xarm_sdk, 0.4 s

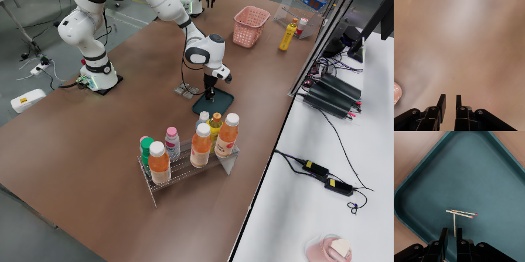R 564 -316 22, -1 -1 -100, 69 -73 0, 16. L 320 124 292, 4 -7 -100, -80 -60 1, 18. Camera 888 -1139 884, -24 54 -81, 87 49 6
right.set_servo_cartesian([563.7, -316.2, 21.8, -180.0, 1.2, 43.4])
right.set_gripper_position(151)
left.set_servo_cartesian([319.6, 124.3, 292.0, 179.5, -4.4, -53.3])
left.set_gripper_position(177)

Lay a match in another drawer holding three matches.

right.set_servo_cartesian([568.7, -314.4, 13.1, -179.7, -0.1, 43.5])
right.set_gripper_position(153)
left.set_servo_cartesian([319.6, 124.4, 292.0, 179.5, -4.4, -53.3])
left.set_gripper_position(172)
